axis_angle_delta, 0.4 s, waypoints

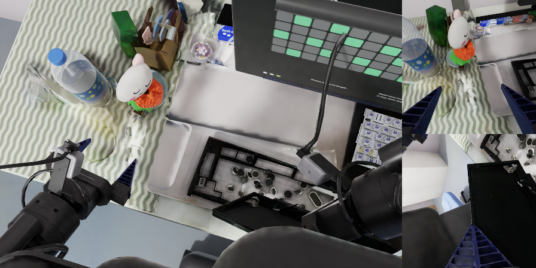R 135 -35 206, -44 60 -67, 44 -51 -74, 2. L 208 326 141, 82 -12 -55, -15 -99 -2, 103. Camera 145 38 866, 19 16 -97, 27 -96 -11

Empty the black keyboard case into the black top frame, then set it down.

right position: 2.1 1.8 1.1; rotation: 0.00 0.65 -0.76 17.6; gripper: 0.0
left position: 0.0 0.0 0.0; rotation: 0.70 -0.36 -0.62 0.1
